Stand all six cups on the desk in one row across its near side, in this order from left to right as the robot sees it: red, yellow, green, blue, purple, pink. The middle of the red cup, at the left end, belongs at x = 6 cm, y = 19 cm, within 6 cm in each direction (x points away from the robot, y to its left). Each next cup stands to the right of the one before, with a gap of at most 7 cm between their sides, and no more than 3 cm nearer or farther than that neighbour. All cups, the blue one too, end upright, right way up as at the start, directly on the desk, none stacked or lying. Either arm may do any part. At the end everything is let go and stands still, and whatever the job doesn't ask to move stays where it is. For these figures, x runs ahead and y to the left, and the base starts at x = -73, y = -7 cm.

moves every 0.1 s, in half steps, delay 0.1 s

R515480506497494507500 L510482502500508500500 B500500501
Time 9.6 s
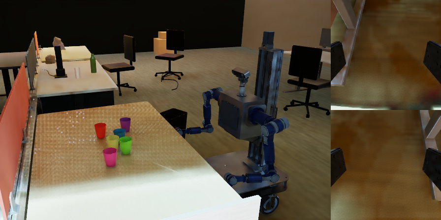C520 R474812791431566470460500592086e593761847 L544807613429564471462499592086e668761657 E500524

R527458513493490517500 L521466507499518502500
R544444520491486518500 L535450504499522502500
R554436522491484518500 L543444505499524502500
R557432524493480512500 L546440504497526501500
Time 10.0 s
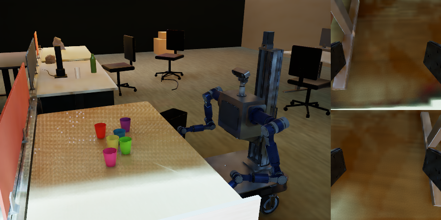C520 R481803793428558461452500588086e599758860 L548797613424562480473498596086e677758646 E500524

R561432521494478508500 L549440503498526499500
R559432515498476506500 L549442501500524500500
R559436514499474502500 L549444503501522498500
R553438509500474500500 L543448505499520497500
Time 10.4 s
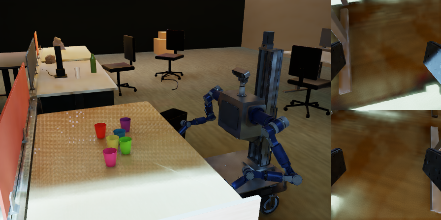C520 R494789797433552447438500579086e601747884 L558784613421561493490499600086e690747628 E500524

R550444504503476499500 L540452503499518497500
R546448499503476497500 L537456504500518496500
R543452496503476497500 L534460507500518494500
R537454494503478497500 L528464510500516496500
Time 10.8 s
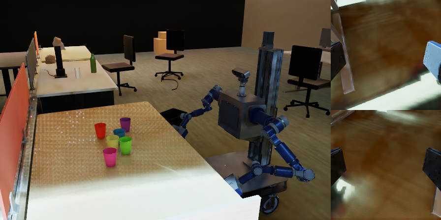C520 R504778798444554437425500566086e595732901 L566773614422562503504500600086e698732614 E500525

R534458492503480497500 L527466509498514495500
R531460489503482497500 L524468510499514493500
R529462488503482497500 L521470511500514494500
R527460487505482498500 L521470513500514494500
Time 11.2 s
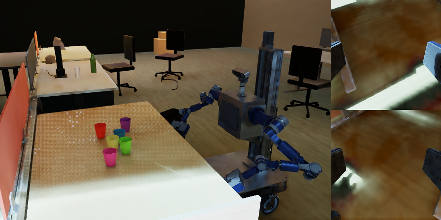C520 R511769796456557431416500554086e588722907 L570764615424564511514500599086e701719606 E500525

R526460485505482498500 L521470513500514494500
R527456481503480497500 L518464514499516493500
R528452479503478497500 L518460518499516493500
R529444471505476498500 L518452525499518493500
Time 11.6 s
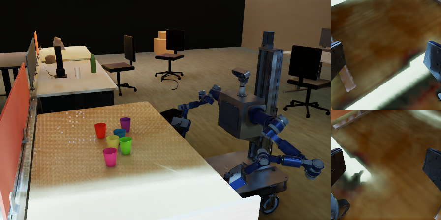C520 R518761793468561427409501541086e582718908 L574757618429568518525500597086e701712602 E500525

R532436464507474499500 L516444528498522490500
R534426454507474499500 L511434537498524490500
R535420447507474499500e389430480 L508428544496524490500
R528426447506476500500e393410477 L504432543495520491500
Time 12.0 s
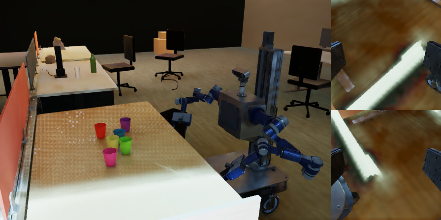C520 R525747784483565426403501523086e566710906 L577744625437573528541500591086e695705597 E500525

R521430448504482502500 L498436540497516492500
R519434447504486502500 L493440543498512495500
R518434447502488501500 L491440544497512497500
R515434441502490501500 L487438547499508497500
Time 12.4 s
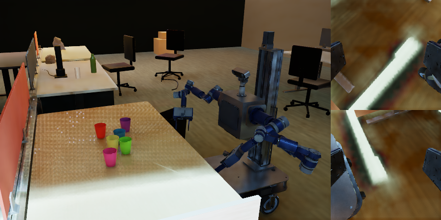C520 R531733773493567426400501510087e546688900 L577730634444576532550500586086e687689591 E500525

R513432438502494501500e452358443 L482436549498504499500
R510426433e466352436 L472432551499502502500
R506422429499500502500 L467430554503500503500
R502422423497506503500 L456428553504498506500
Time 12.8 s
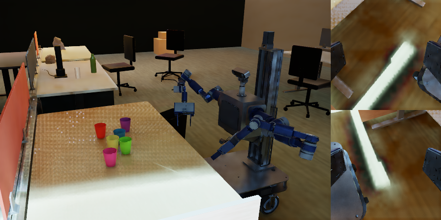C520 R533718760496568427400501507087e536661888 L572716645444576534553500585086e680666591 E500525

R498422421497510501500 L446426553503496508500
R478426422501512503500e515378411 L440434547502496505500
R459432420504514502500e524386406 L436440541502498505500e447424534
R464456446504510500500 L457464526e464462520
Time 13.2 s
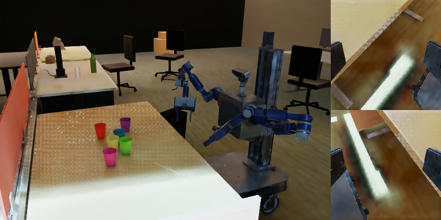C520 R529703743489567427401500514087e535639872 L560700656439571535550501586086e672645597 E500525

R478480474 L482488512
R483488484 L489494506
R481488483503500499500 L487492505502500501500
R483488484e505484478 L490494504
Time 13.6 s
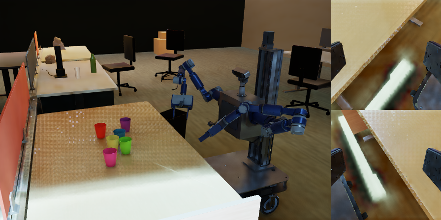C520 R523698737487569429402500518087e536632863 L555696659438570535550500586086e667639600 E500525

R485486485e508480480 L488492504
R483484482502500501500 L484490507
R482482480 L482490506
R484484481 L482490506
